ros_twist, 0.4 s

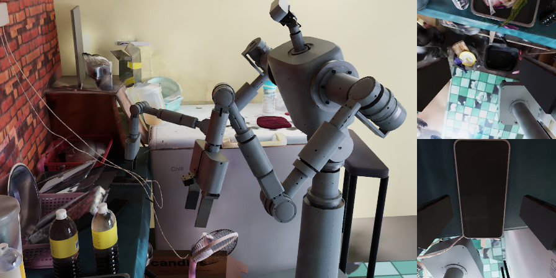R 649 -590 53, 11 -5 -99, -34 -94 0, 88. L 602 413 358, 24 1 -97, 0 -100 -1, 88. Base. Head -29 49. Camera 866 1395 930, -27 -90 -34, -96 29 0

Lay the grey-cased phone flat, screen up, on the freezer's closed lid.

right_twist: {linear: {x: 0.007, y: 0.006, z: -0.019}, angular: {x: 0.00, y: 0.00, z: 0.02}}
right_gripper: {position: 0.088}
left_twist: {linear: {x: 0.000, y: 0.000, z: 0.000}, angular: {x: 0.00, y: 0.00, z: 0.00}}
left_gripper: {position: 0.088}
cmd_vel: {linear: {x: 0.000, y: 0.000}, angular: {z: 0.000}}
head: {pan: 0.00, tilt: 0.00}
